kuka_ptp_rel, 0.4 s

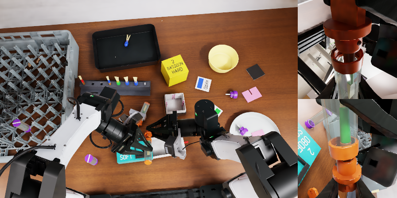R joints 21 90 18 51 -64 -79, 214 0 132, 5 99 -16, 50 11 86, 20. L joints -23 92 58 -71 63 -19, 147 18 169, -48 -77 -43, 33 -61 73, 21. Camera 21 11 915, 36 -2 -93, -8 -100 -1

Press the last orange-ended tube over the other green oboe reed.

R: PTP_REL {A1 -0.03, A2 0.07, A3 -0.27, A4 0.65, A5 0.16, A6 0.47}
R: GRIP(15.9)
L: PTP_REL {A1 -0.05, A2 0.04, A3 0.06, A4 0.18, A5 -0.33, A6 0.01}
L: GRIP(0.0)
